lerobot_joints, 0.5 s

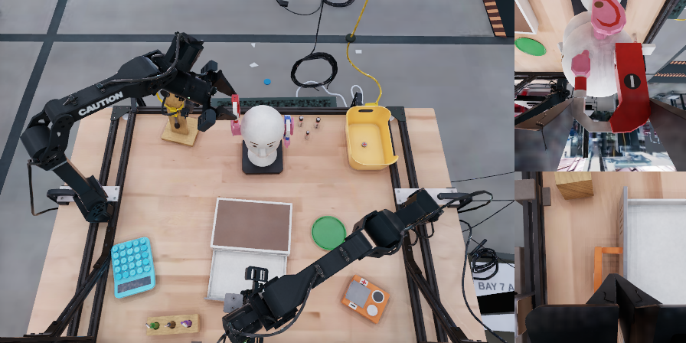R joints 32 142 126 -56 13 35, -261 30 71, 3 38 -92, 100 -8 0, 0. L joints 39 94 86 -38 27 -155, 211 60 274, 2 -77 -64, 100 3 0, 64. Camera -308 -17 1031, 40 2 -91, 1 -100 -1
{"right_j1.pos": 31.7, "right_j2.pos": 141.7, "right_j3.pos": 126.1, "right_j4.pos": -56.1, "right_j5.pos": 12.6, "right_j6.pos": 34.5, "right_grip.pos": 0, "left_j1.pos": 38.7, "left_j2.pos": 94.2, "left_j3.pos": 86.4, "left_j4.pos": -38.4, "left_j5.pos": 27.3, "left_j6.pos": -154.8, "left_grip.pos": 81}

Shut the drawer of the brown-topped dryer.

{"right_j1.pos": 31.7, "right_j2.pos": 141.7, "right_j3.pos": 126.1, "right_j4.pos": -56.1, "right_j5.pos": 12.6, "right_j6.pos": 34.5, "right_grip.pos": 0, "left_j1.pos": 38.7, "left_j2.pos": 94.5, "left_j3.pos": 84.8, "left_j4.pos": -37.2, "left_j5.pos": 27.4, "left_j6.pos": -154.7, "left_grip.pos": 30}
